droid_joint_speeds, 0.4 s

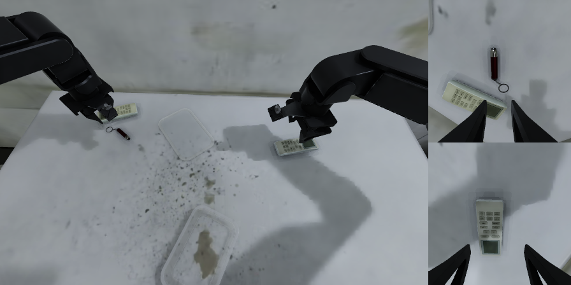R joints -57 42 72 -92 -60 54 83, 504 -198 84, 0 0 -100, 98 19 0, 65. L joints 71 -49 -84 87 -25 -81 12, 547 327 80, 0 1 -100, -77 64 1, 29. Torso joints 92. Base. Camera 220 27 500, 50 -1 -86, 0 -100 1

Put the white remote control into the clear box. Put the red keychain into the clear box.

[0.00, 0.00, 0.00, 0.00, 0.00, 0.00, 0.00, 0.34, 0.00, 0.00, 0.00, 0.00, 0.00, 0.00, 0.00, 0.70, 0.000, 0.035, -0.007, 0.000]
